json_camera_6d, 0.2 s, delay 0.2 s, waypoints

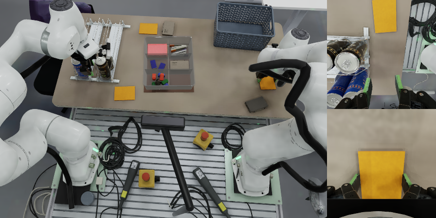R 524 -144 1249, -1 41 91, 100 -2 2, 75. L -311 -170 1054, -1 41 91, 5 91 -41, 46. Camera 1082, 1 -41 -91
{"right": {"position": [0.524, -0.144, 1.249], "rotation": [-0.027, -0.912, 0.410, 1.000, -0.022, 0.018], "gripper": 0.075}, "left": {"position": [-0.311, -0.170, 1.054], "rotation": [0.999, -0.045, 0.027, 0.053, 0.909, -0.413], "gripper": 0.046}}

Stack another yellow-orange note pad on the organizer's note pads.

{"right": {"position": [0.418, -0.195, 1.220], "rotation": [-0.265, -0.877, 0.400, 0.964, -0.240, 0.114], "gripper": 0.064}, "left": {"position": [-0.311, -0.171, 1.054], "rotation": [0.998, -0.053, 0.028, 0.060, 0.910, -0.411], "gripper": 0.046}}
